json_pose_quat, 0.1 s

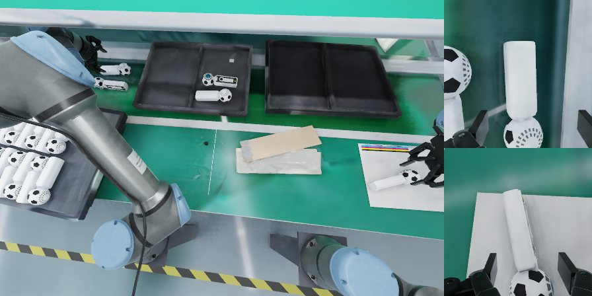R 304 -582 82, -22 31 -92, 97 14 -18, 65. L 736 676 83, 40 -1 -92, 92 0 40, 88. Camera 82 5 760, 36 9 -93, 11 -99 -5
{"right": {"position": [0.304, -0.582, 0.082], "rotation": [0.190, -0.654, -0.731, -0.046], "gripper": 0.065}, "left": {"position": [0.736, 0.676, 0.083], "rotation": [0.146, 0.692, 0.693, 0.142], "gripper": 0.088}}

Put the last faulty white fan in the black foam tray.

{"right": {"position": [0.296, -0.584, 0.081], "rotation": [0.193, -0.652, -0.732, -0.041], "gripper": 0.066}}
